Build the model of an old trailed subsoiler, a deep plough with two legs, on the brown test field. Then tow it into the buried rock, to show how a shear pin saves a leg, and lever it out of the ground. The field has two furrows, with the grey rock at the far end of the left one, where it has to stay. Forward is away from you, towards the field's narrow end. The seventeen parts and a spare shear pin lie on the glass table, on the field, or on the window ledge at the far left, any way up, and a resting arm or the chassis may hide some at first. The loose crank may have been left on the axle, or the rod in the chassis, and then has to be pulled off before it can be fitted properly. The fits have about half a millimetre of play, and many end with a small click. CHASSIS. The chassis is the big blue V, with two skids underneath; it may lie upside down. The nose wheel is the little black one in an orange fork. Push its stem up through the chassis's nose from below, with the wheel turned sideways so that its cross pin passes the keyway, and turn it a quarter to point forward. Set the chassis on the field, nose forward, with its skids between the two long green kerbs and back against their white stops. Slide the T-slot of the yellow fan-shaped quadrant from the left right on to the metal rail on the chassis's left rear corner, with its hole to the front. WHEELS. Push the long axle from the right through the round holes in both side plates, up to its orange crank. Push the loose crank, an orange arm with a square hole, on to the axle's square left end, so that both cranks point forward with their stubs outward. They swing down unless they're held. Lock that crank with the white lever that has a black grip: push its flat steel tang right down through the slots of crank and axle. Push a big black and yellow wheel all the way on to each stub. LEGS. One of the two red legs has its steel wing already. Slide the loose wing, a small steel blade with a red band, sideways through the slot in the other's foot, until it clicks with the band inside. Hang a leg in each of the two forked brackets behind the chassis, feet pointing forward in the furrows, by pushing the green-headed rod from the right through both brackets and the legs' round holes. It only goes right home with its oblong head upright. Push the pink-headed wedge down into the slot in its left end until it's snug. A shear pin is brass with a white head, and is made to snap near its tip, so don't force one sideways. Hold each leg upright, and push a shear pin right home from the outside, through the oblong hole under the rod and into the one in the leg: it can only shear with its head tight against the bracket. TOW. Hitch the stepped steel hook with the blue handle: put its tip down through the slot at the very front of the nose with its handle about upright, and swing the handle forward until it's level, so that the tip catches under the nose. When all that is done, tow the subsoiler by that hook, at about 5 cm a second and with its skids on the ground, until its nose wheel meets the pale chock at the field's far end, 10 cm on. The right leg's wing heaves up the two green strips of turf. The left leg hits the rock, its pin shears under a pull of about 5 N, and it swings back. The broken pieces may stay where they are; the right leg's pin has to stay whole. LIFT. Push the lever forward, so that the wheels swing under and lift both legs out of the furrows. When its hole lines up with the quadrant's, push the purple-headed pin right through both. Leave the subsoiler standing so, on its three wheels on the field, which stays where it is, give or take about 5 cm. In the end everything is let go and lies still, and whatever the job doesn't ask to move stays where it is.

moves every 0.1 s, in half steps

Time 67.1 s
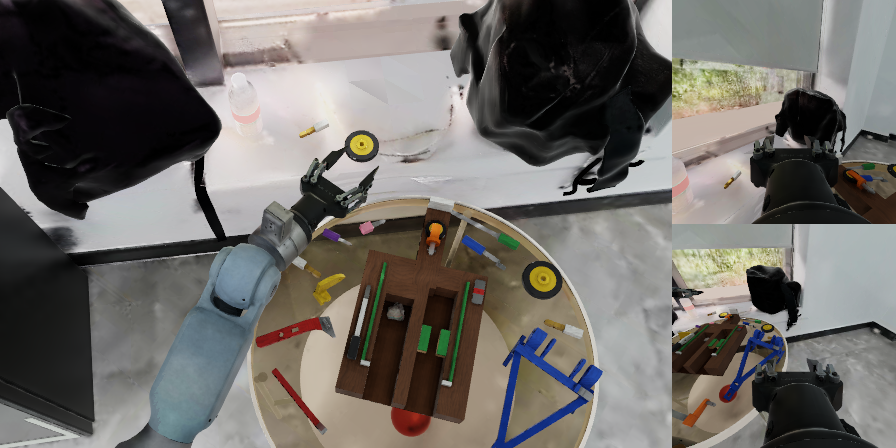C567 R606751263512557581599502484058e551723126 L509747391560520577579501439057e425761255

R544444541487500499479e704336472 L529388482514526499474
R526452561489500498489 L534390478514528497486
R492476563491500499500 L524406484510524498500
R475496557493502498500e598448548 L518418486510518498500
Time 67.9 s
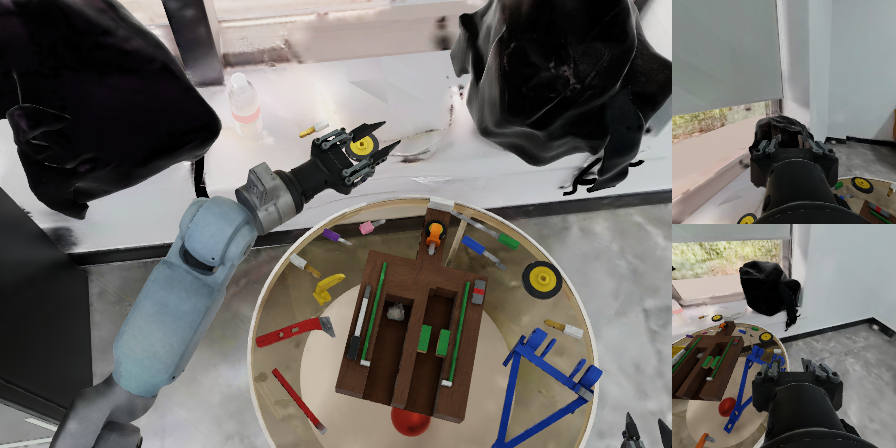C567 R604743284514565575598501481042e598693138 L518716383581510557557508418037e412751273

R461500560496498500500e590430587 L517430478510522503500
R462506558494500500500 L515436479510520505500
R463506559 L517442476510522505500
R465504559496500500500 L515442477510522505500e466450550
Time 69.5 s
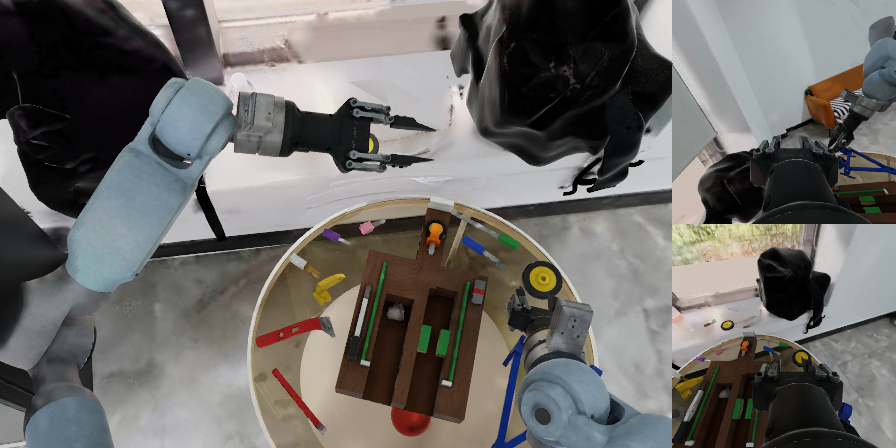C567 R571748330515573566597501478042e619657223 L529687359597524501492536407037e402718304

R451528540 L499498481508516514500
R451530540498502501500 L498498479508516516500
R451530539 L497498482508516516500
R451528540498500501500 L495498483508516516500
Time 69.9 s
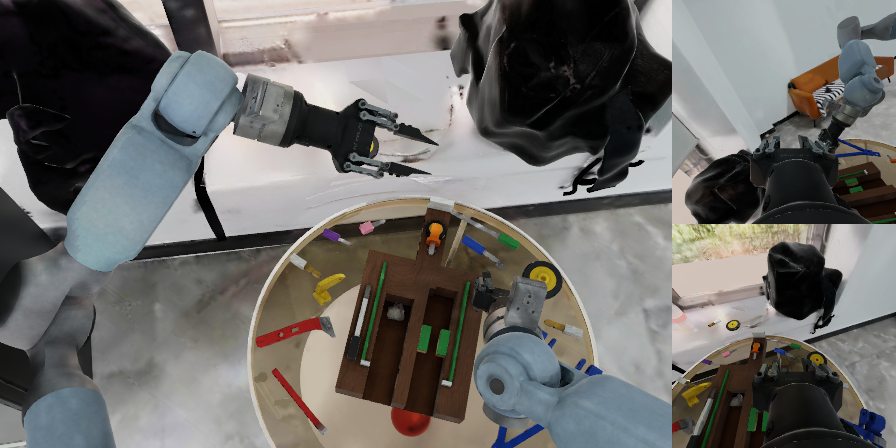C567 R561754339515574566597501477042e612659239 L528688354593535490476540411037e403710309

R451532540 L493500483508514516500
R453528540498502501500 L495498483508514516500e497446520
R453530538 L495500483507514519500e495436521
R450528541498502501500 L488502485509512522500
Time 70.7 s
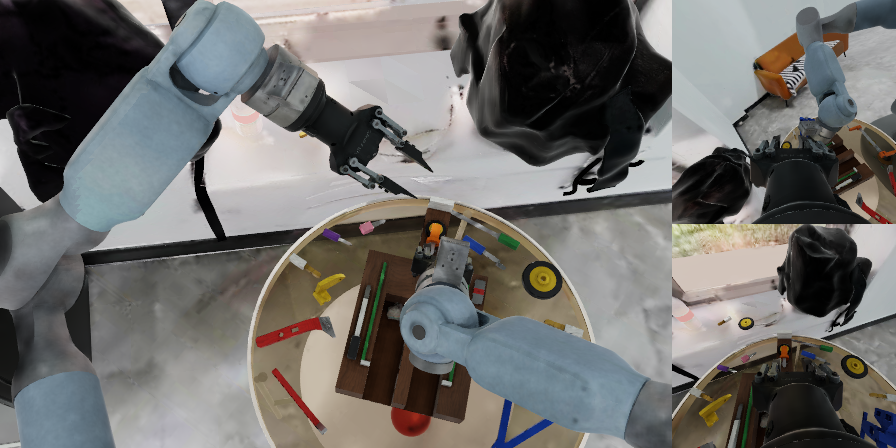C567 R540765355515576563597501477042e596667262 L525689346576561478448537423037e405689316

R473518524 L476502492509508529500
R495506508 L472502489509508533500
R504502500 L469496491508506536500
L460500496506502538500e492334475
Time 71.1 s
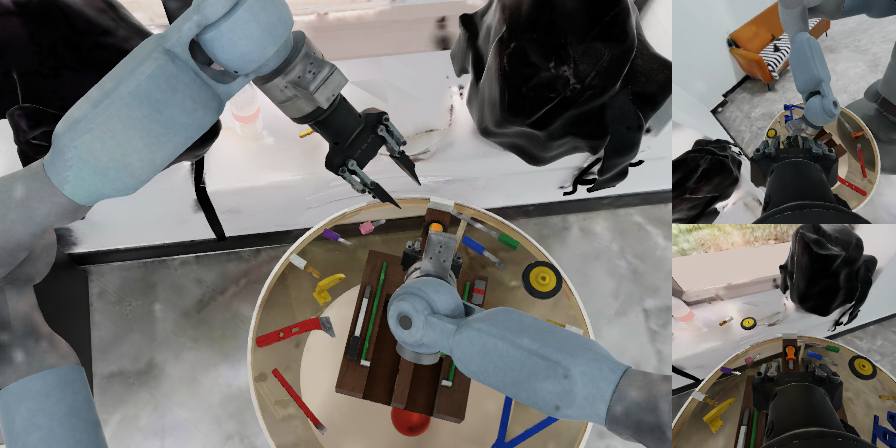C567 R538767357515576563597501476042e593669265 L520690342558577476436526428037e405667316

L454512503506496538500
Re505516496 L454526503506494538500
Re507516495 L457546495503494535500
L458558497502492532500e511448483
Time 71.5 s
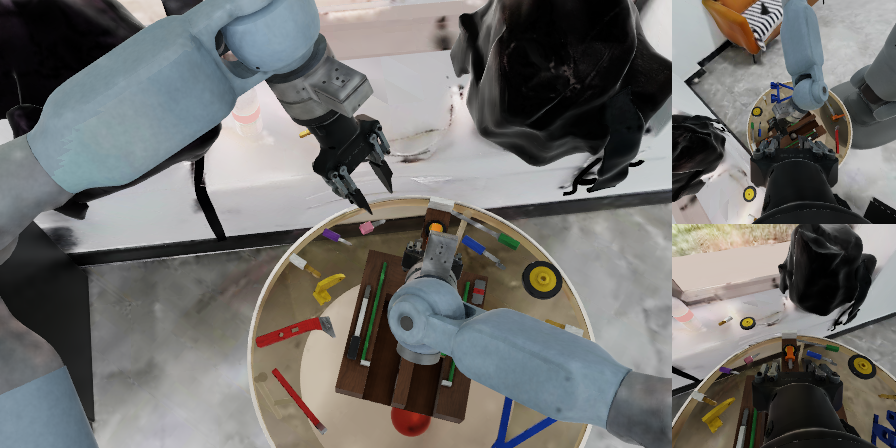C567 R538767356515576563597501475042e594671264 L511697342538590480434511426037e406646311

L466554494499492524500
L472556494499492520500
L474562493498492518500
L472570489497492519500e508478493
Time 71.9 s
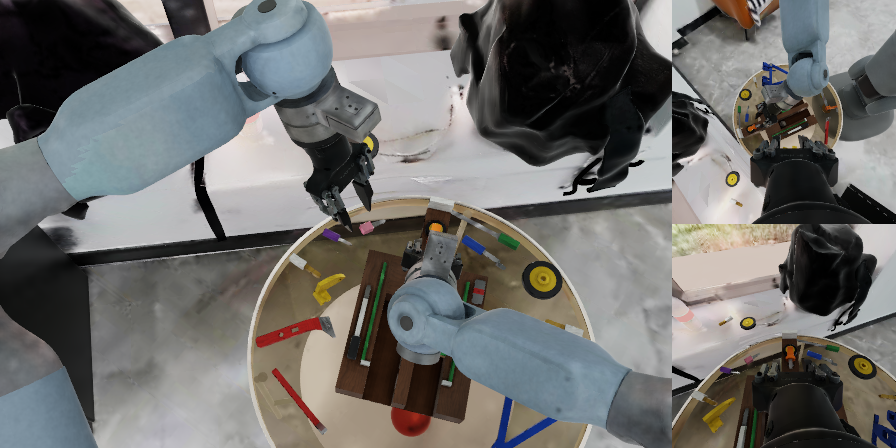C567 R538767356515576563597501476042e594671264 L505709341526595481438501421037e407643310

L483544494498494511500e508468488
L481540497500494511500
L479554495498492511500
Re505512496 L477568490496492512500
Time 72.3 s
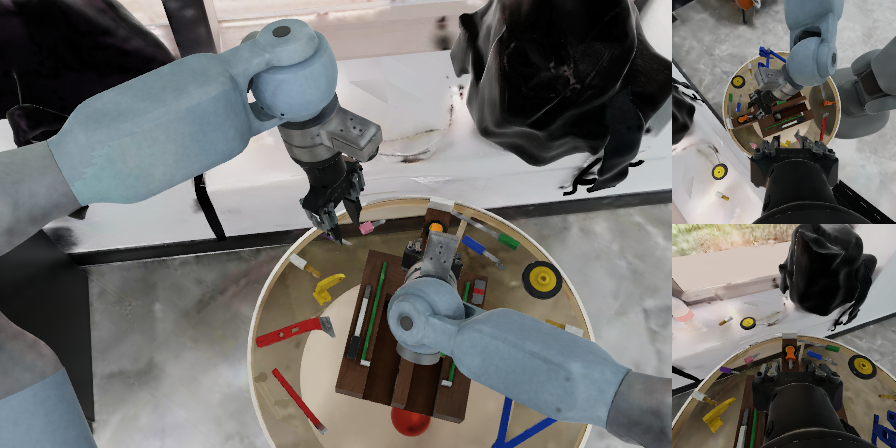C567 R538767357515576563597501476042e594671264 L501719340520596481443495418037e408640309

Re505514496 L484546493497494508500e509482494
L487536494498494505500e512472491
L485532500500494506500
L485532495498496507500
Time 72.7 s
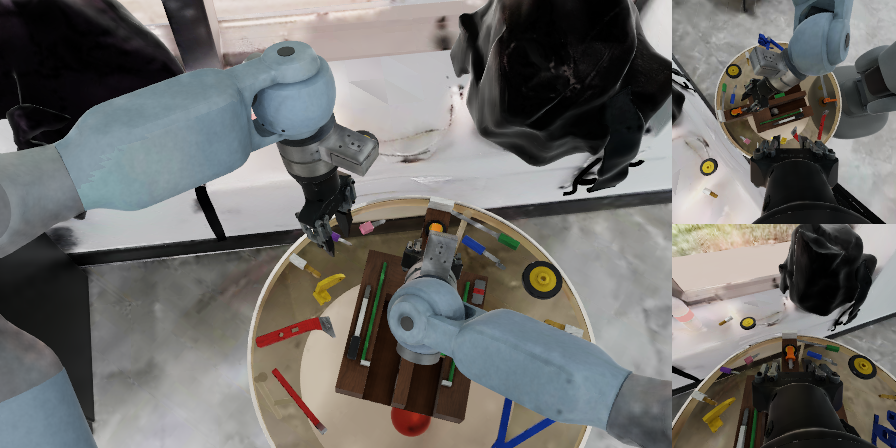C567 R538767356515576563597501476042e594673264 L498727339517597480447492416037e409637309

L492528495498498505500
L494524496500498504500e516480496
L494520496e516474492
L491512499500498504500
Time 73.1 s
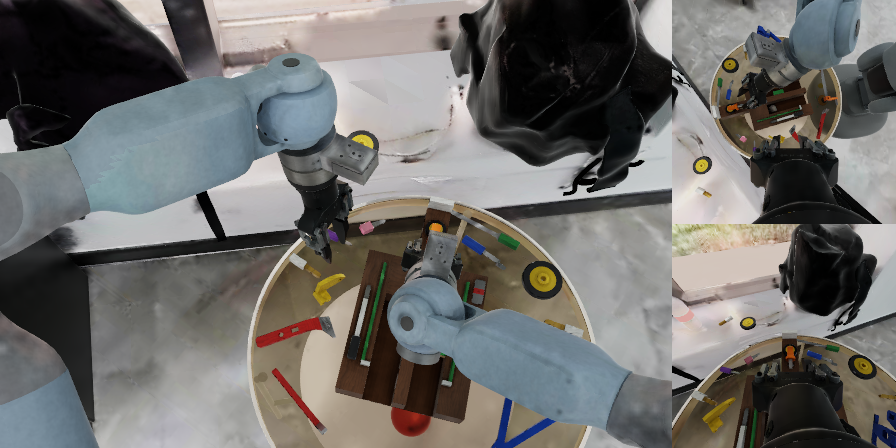C567 R538767356515576563597501476042e594673264 L497731339514597480449490415037e411635308

L493512498
L497512499
Re503512497 L496514500499498503500e513482495
Re503512497 L495512498e517478493
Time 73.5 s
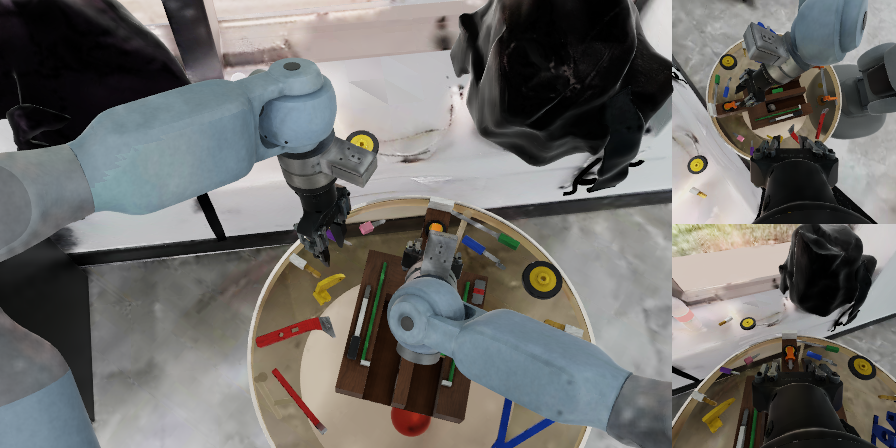C567 R538767357515576563597501476042e595674263 L496734338513597479450488414037e413634308

L496506501
L498500501
L499500498
hold
R501504502
R501508504
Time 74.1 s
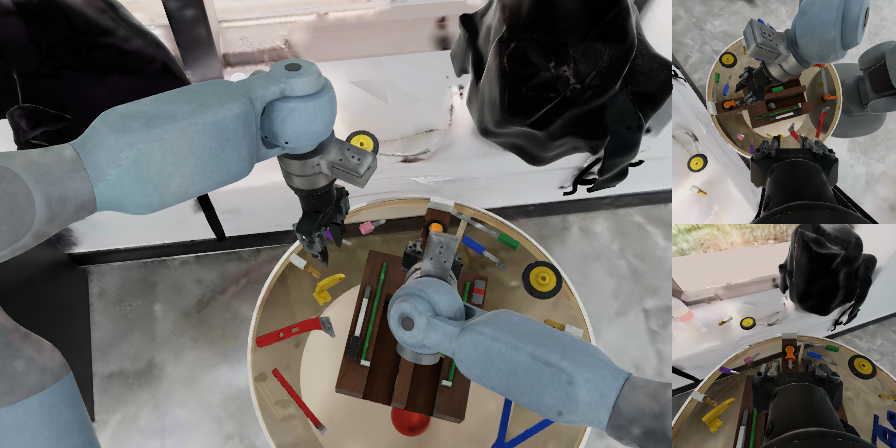C567 R538767357515576563597501475042e595675263 L496734339513597479450488414037e414633308

R502512506
R500514506
R500514504
R500512504
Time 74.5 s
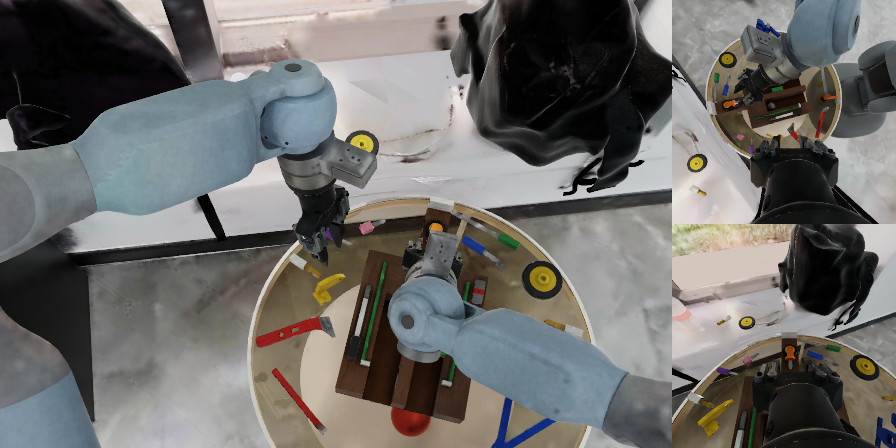C567 R539770358515576563597501475042e594676264 L496734339513597479450488414037e414633308

R502512506
R502514506500498500500
R501514504
R501514504e502518499
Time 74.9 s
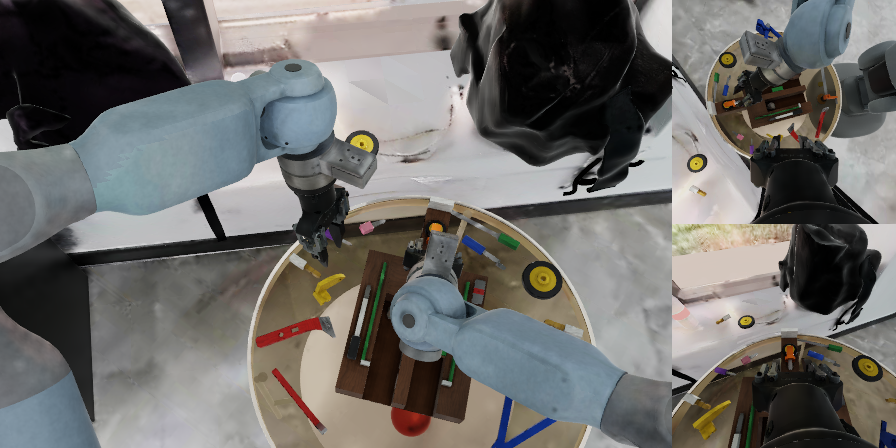C567 R539772359515576563597501476042e594677264 L496734339513597479450488414037e414633308

R500510504e502518499
R501512504
R505510507
R502512506
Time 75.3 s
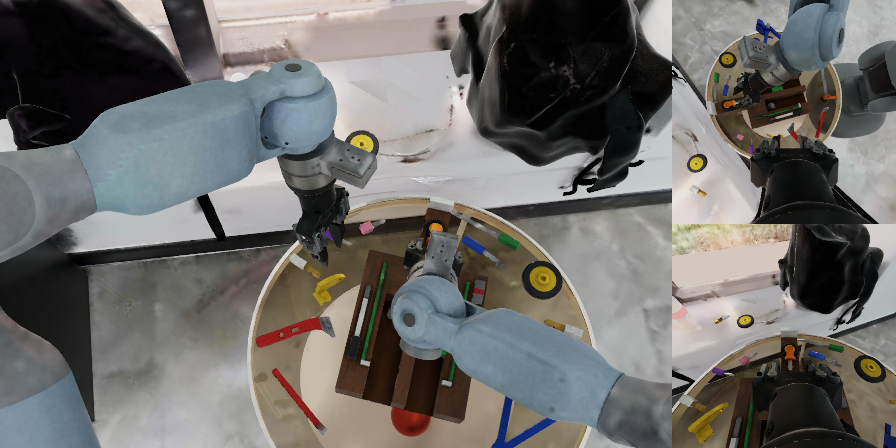C567 R540774360515576563597501476042e594680264 L496734339513597479450488414037e414633308

R500512504
R500514504
R500512506
R500512506
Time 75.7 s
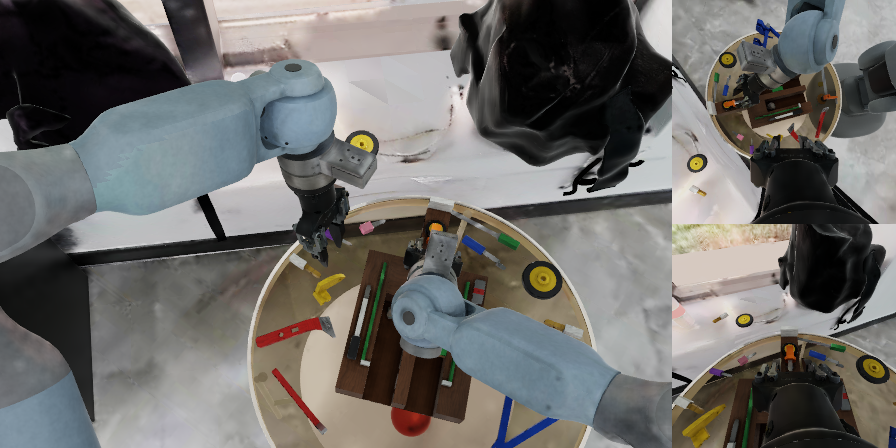C567 R540776361515576563597501476042e594681264 L496734339513597479450488414037e414633308

R500512506
R501514504
R501514504502498499500
R500512504
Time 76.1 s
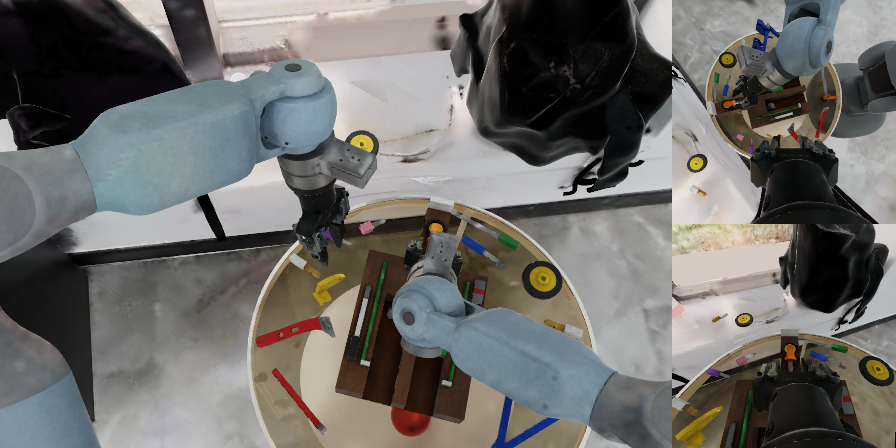C567 R540779362514576564597501477042e593682265 L496734339513597479450488414037e414633308

R499508503
hold
hold
hold
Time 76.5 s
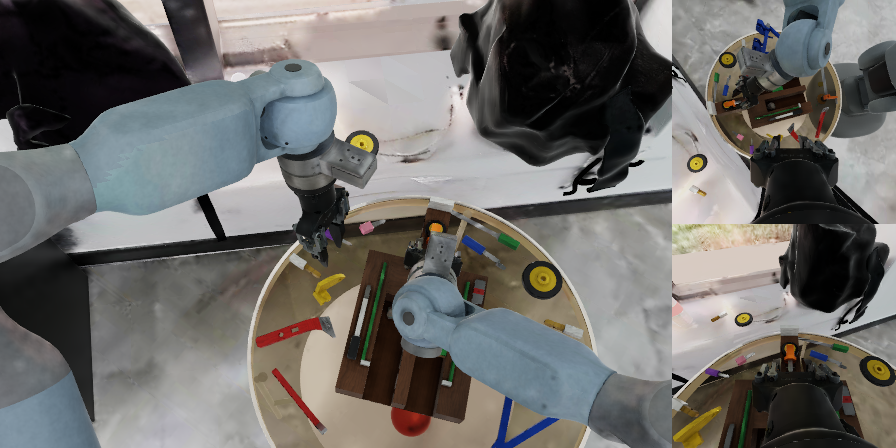C567 R540779362515576564597501477042e593683265 L496734339513597479450488414037e414633308

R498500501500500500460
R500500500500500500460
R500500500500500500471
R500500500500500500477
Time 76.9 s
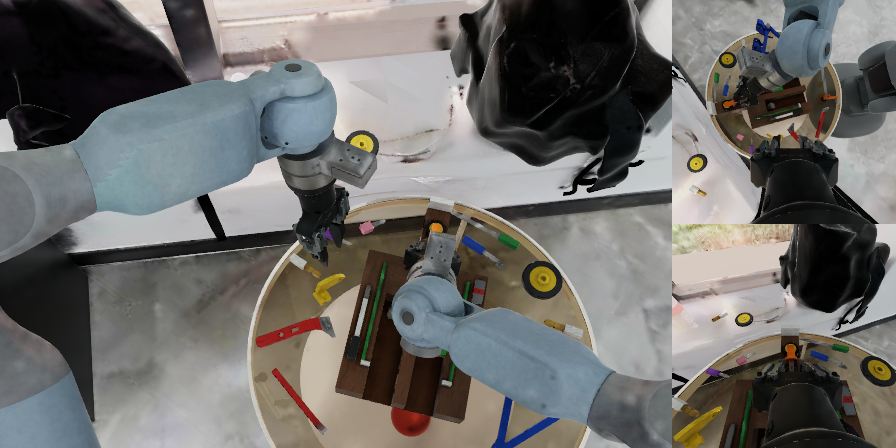C567 R540779362514576564597501477024e593682265 L496734339513597479450488414037e414633308

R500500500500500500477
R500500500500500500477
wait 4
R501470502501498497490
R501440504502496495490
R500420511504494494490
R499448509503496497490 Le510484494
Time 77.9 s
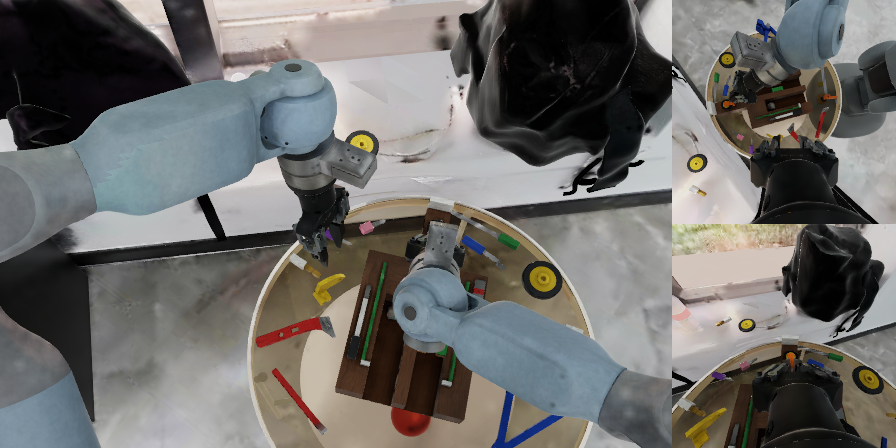C567 R540769363515574565598498480004e594677264 L496734338513597479450488414037e414632307

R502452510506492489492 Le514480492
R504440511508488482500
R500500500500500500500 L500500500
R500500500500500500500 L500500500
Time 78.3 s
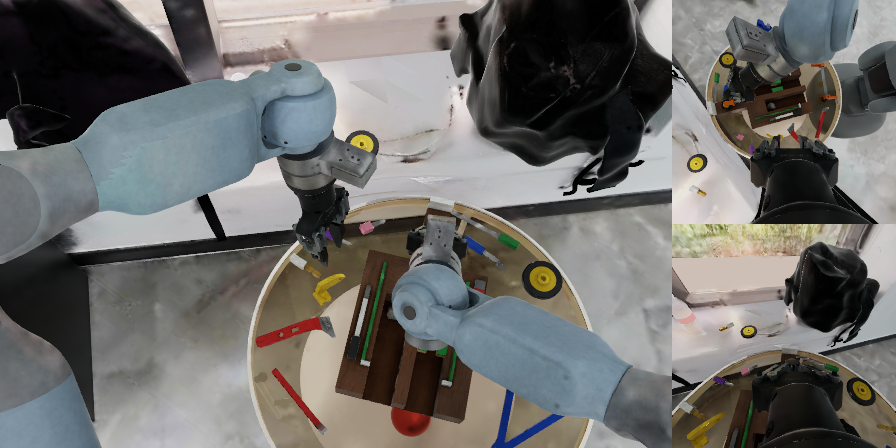C567 R541764364516572567598493483000e594673264 L496734339513597479450488414037e415630307

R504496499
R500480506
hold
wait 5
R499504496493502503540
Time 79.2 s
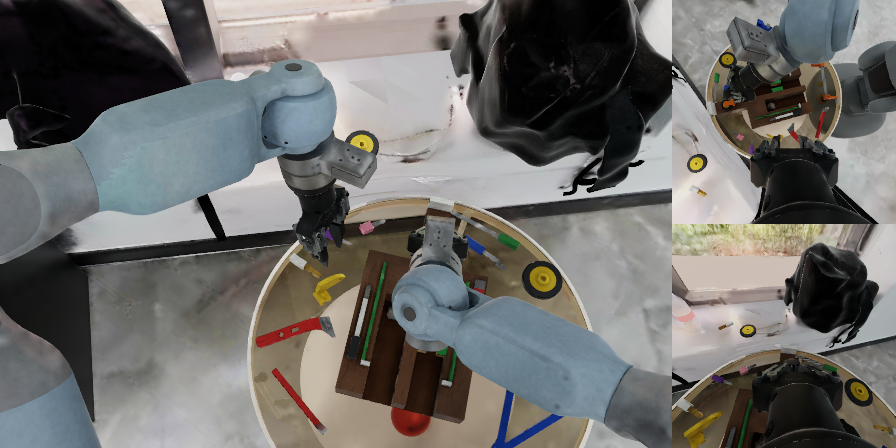C567 R541763364517572567598492484004e594673264 L496734339513597479450488414037e415630307

R498510490486502508540
R501510491481504512534
R503510490479506512514
R504502500488504507500
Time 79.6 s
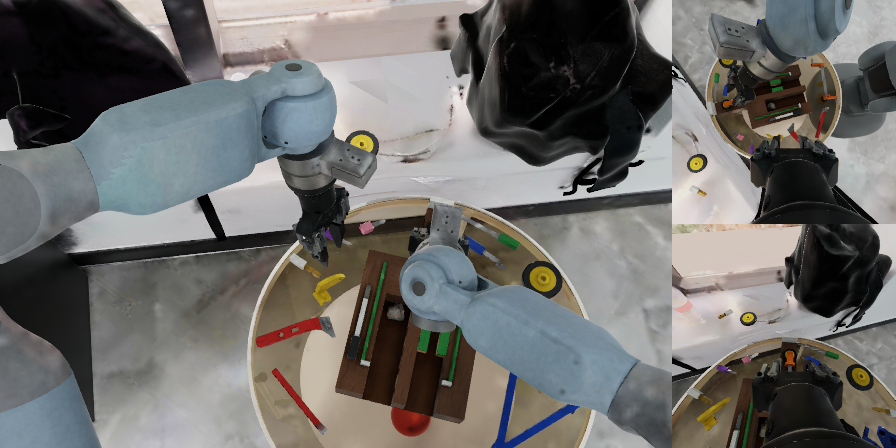C567 R540766361513582556598496483041e594672264 L496734339513597479450488414037e415630307

R503502501491502506500
R498506494488502507500
R498506494486504508500
R500504500490504506500e500512500
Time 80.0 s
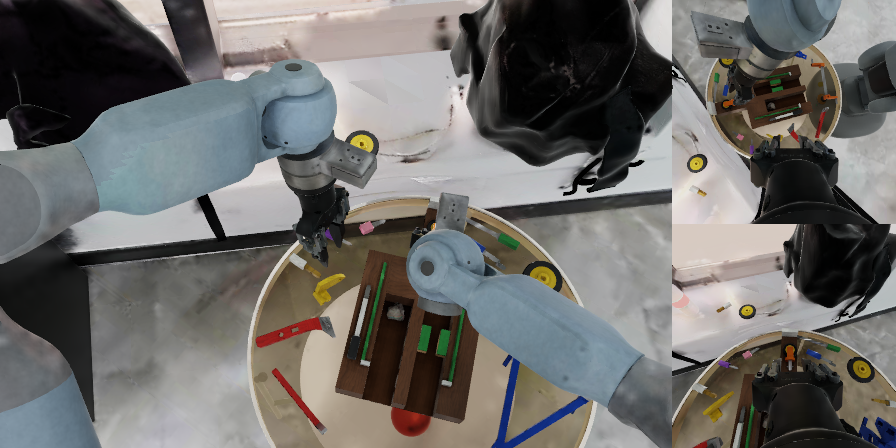C567 R540767360510587548598499481041e594672264 L496734339513597479450488414037e415630307

R502502499491502506500e500512500
R500508494490502506500
R504504499493504505500
hold
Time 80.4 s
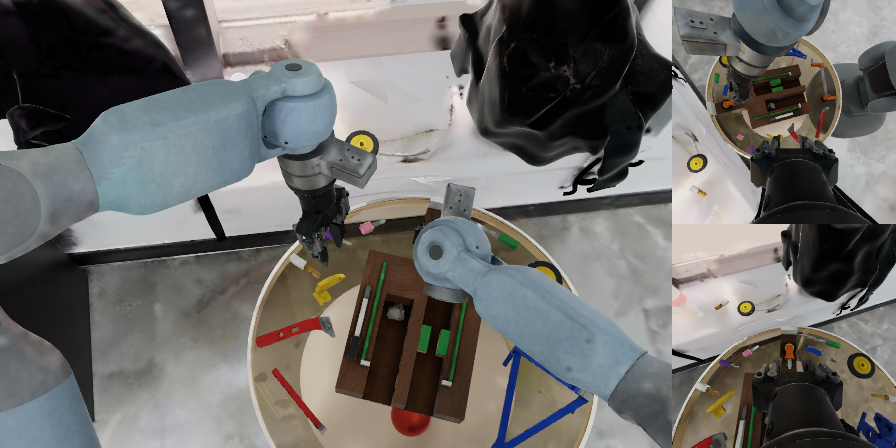C567 R541767359508590543598501480041e594674264 L496734339513597479450488414037e415630307

hold
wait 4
R498506501
R499510503
R501514502
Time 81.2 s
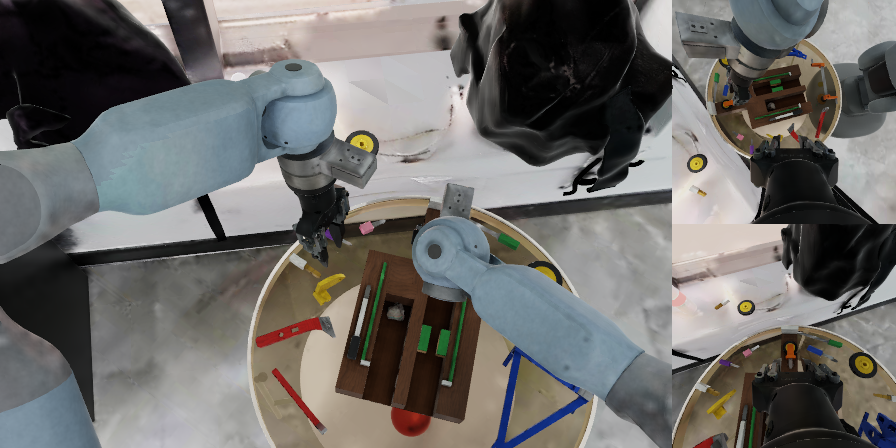C567 R540769359507590543598502480041e593674265 L496734339513597479450488414037e415630307

R501514504
R501514504
R501512504500498500500
R503512503
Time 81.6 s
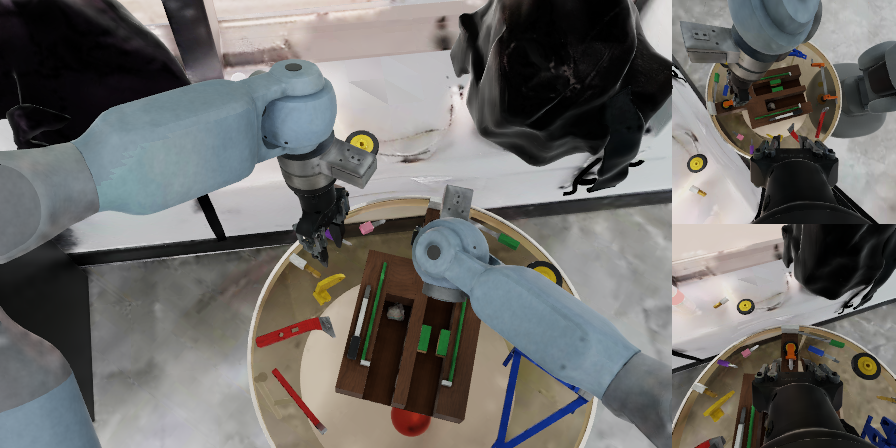C567 R540771360507590543598502480041e593676265 L496734339513597479450488414037e415630307

R503514501
R501514502
R499514503
R501512504
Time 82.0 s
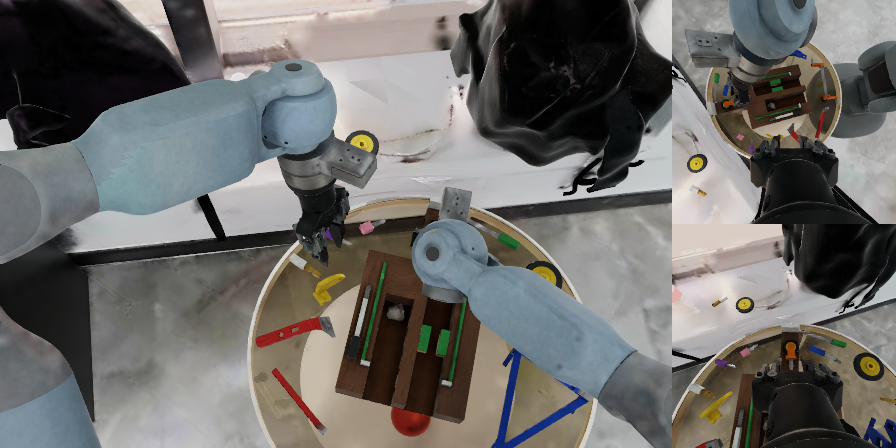C567 R540774360507590543598502480041e592677266 L496734339513597479450488414037e415630307

R501514504
R502514506
R501514504
R503512503
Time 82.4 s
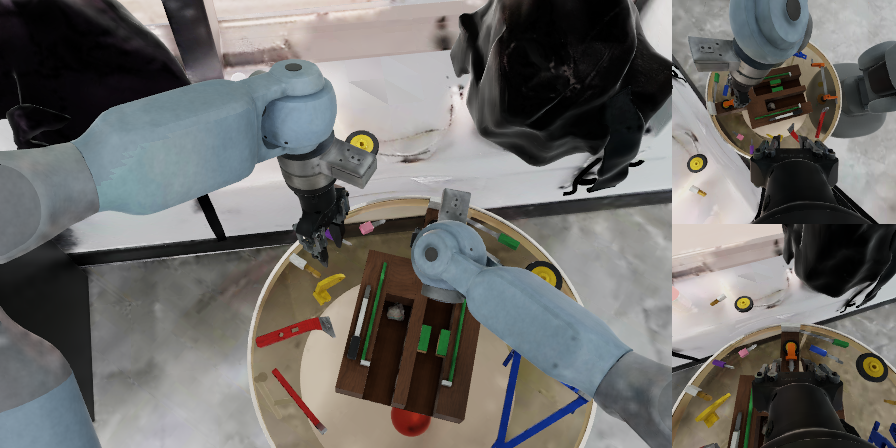C567 R540776361507590543598502480041e592678266 L496734339513597479450488414037e415630307

R501512504
R501512504
R501514504
R503514503
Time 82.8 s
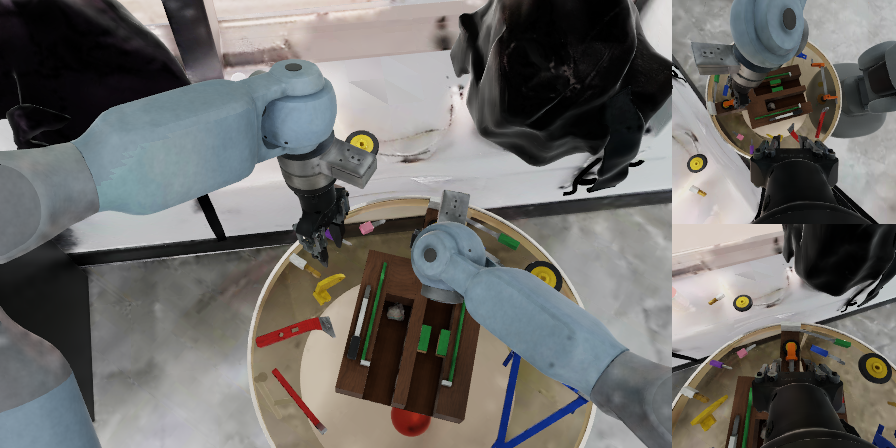C567 R540779362507590543598502480041e591679267 L496734339513597479450488414037e415630307

R501514504
R501508504
hold
hold
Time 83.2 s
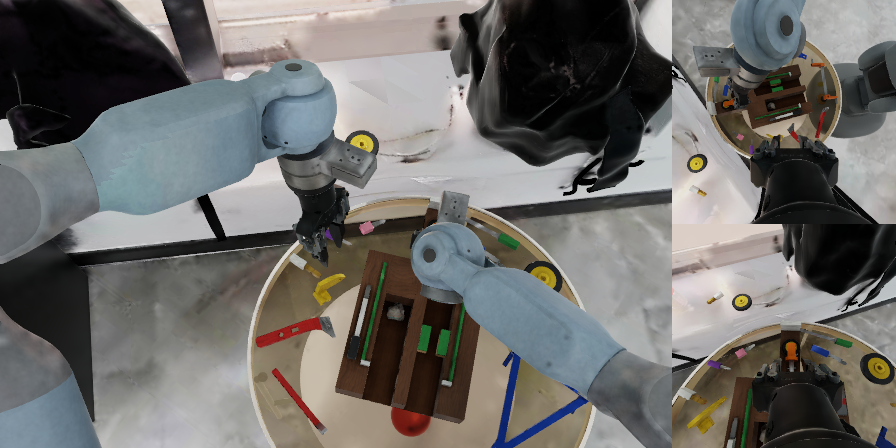C567 R541780362507590543598502480041e590680267 L496734339513597479450488414037e415630307

hold
hold
R500500500499500498460
R500500500499500498460
R500500500500500500471
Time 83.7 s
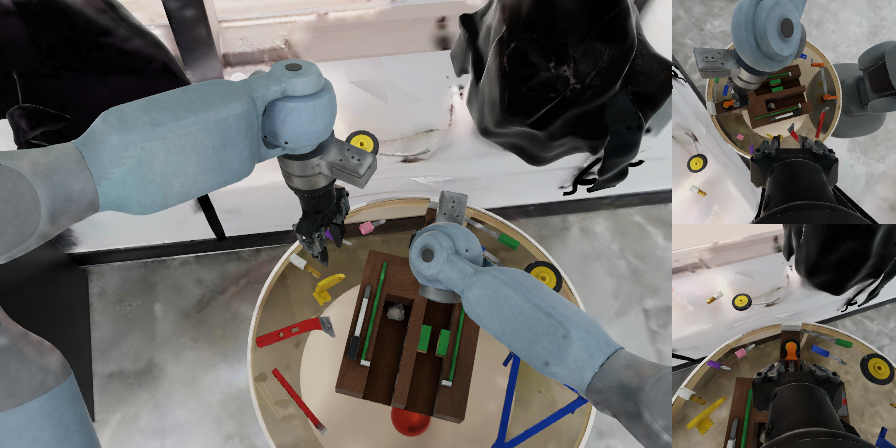C567 R540780362508590543598501480024e590680267 L496734339513597479450488414037e415630306

R502500499500500500477
R502498499500500500477
R502500499500500500477
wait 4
R506470493501498502490 L504502499503508492500
R512442487500496504490 L507502497505514485500
R511426489500498506490 L505502496504514483500
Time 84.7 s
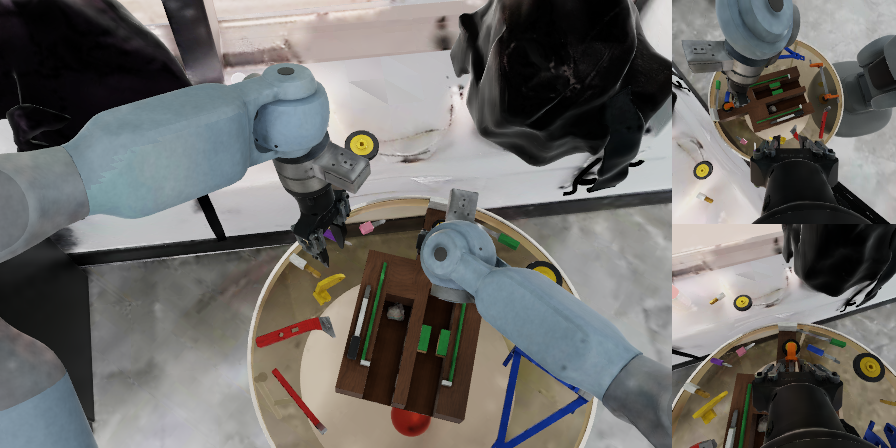C567 R543774360505591542598503481024e595677263 L497734338518596480444494418037e412631306

R517436476503496512490 L507502495504516483500
R523448461502490516490 L507502495505516481500
R532454455500490517490 L507504495505516481500
R516450453501488523490 L508504493505518481500
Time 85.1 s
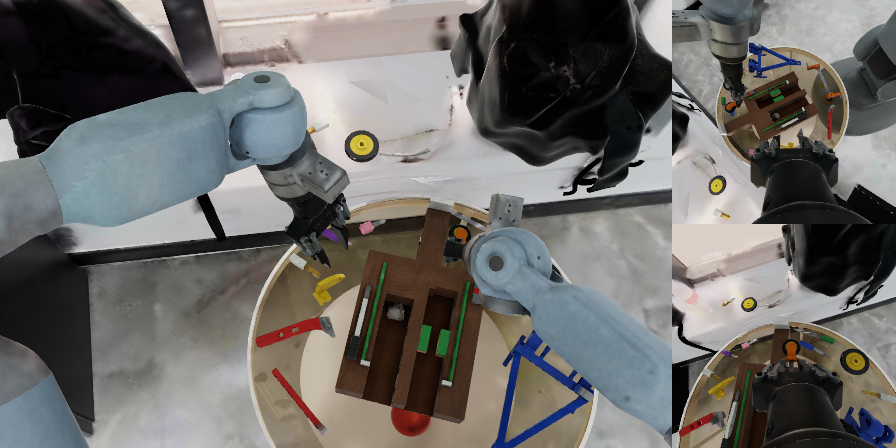C567 R548764352491590542598515487024e606672251 L498734338528594482434506425037e405635305

R503450447501486530490e555466421 L510504492506522478500
R503464464501492519490e533464446 L506504493502514484500
R492470464501490519490 L506506493504514483500
R472468455501484530490 L510504494508522477500
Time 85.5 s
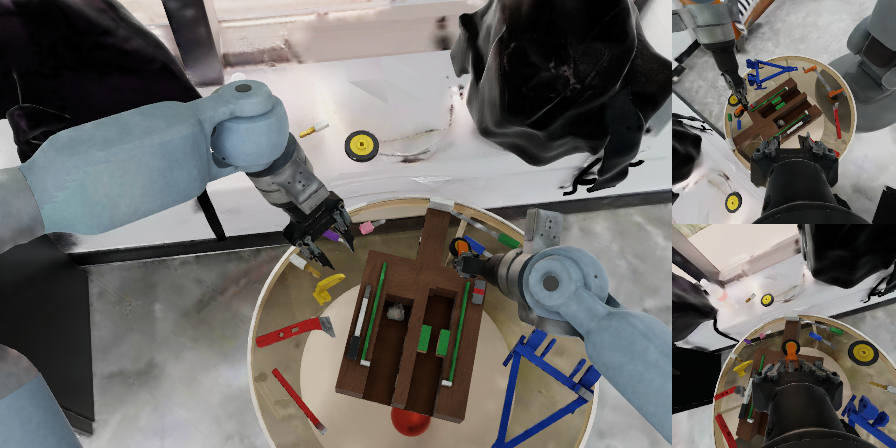C567 R547757343471587540594533496024e614667239 L500735337539590482426519436037e399639304

R475466454500486532490 L510506492507524474500
R465468456500486532490e519484454 L510506494507524474500
R464468456500484534490e513478463 L508506493505522474500
R472470455502484532490 L510506492505522474500
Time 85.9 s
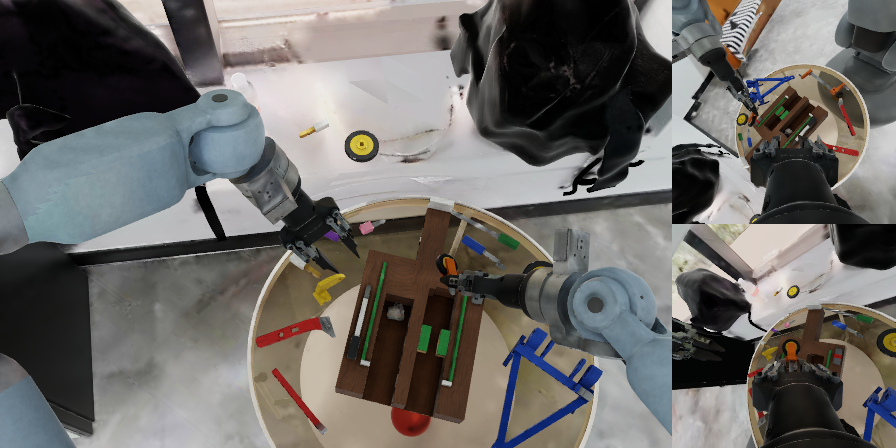C567 R540750333446576536583555507024e618667229 L503736335552583478420537452037e393645304

R465474460499486530490 L509506494507522474500
R452476461500486532490e504496488 L510504498507522474500
R442486473501486530490 L508504499506520478500
R443498481499488524490 L506506500505518481500e483548505
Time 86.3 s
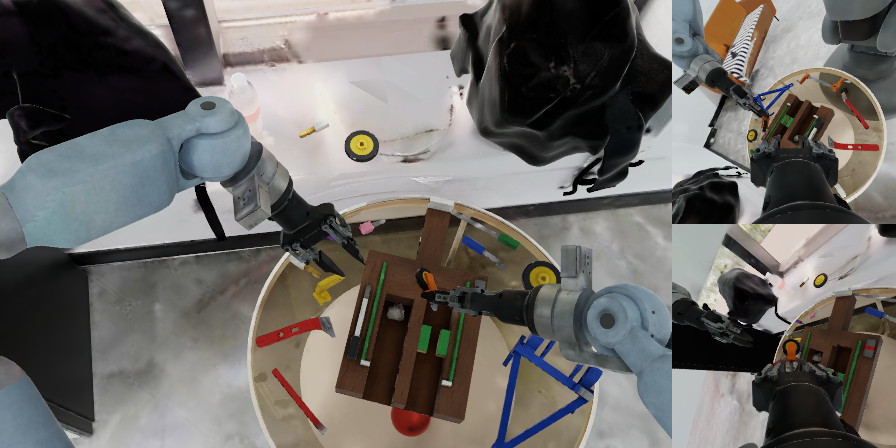C567 R529747326427562529568572515024e619667227 L505736334561574472421553468037e390651304

R444500488499490520490e488494530 L506504500504514483500e483550505
R453500495501494514490e485480532 L503502503501504491500
R463502499499496509490
R468502502498496507490
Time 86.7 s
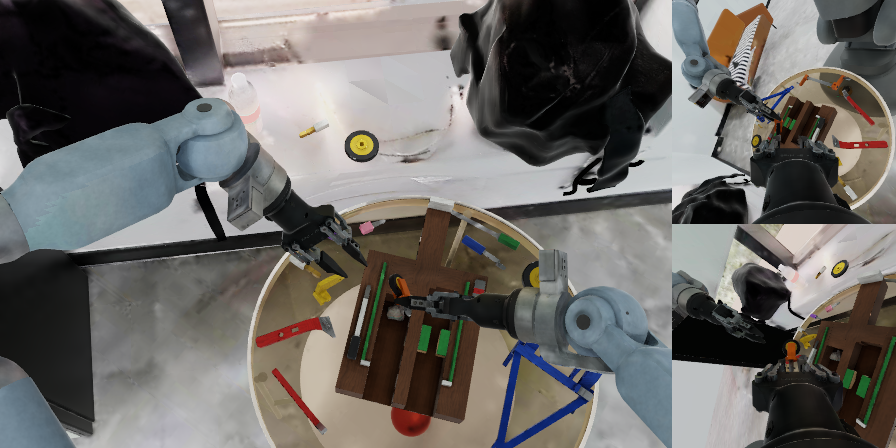C567 R520747324420555525559579517024e617666232 L505737333564571470423557472037e389657305

R473500502500496506490
R477500502500498506490e486476525 Le490522497
R480498504e482468526 Le489524498
R487500501501498502490
